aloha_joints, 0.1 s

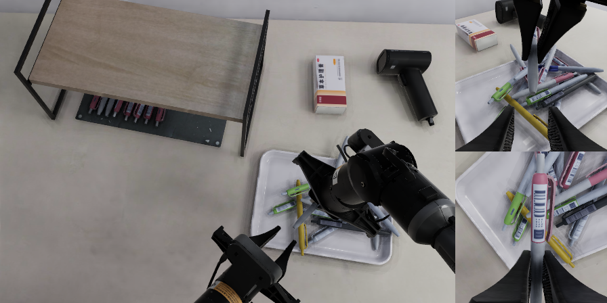R joints 25 98 -63 6 51 64, 299 -144 127, 14 16 -98, -65 -73 -21, 9. L joints -73 112 -40 -39 -49 13, 229 -79 120, 70 -62 -36, -66 -75 0, 27. Camera 81 0 877, 37 2 -93, 5 -100 0
[-1.281, 1.959, -0.693, -0.683, -0.854, 0.225, 0.27, 0.440, 1.708, -1.100, 0.100, 0.895, 1.118, 0.09]

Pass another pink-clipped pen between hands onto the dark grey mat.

[-1.279, 1.960, -0.701, -0.684, -0.849, 0.227, 0.28, 0.440, 1.707, -1.099, 0.100, 0.895, 1.118, 0.00]
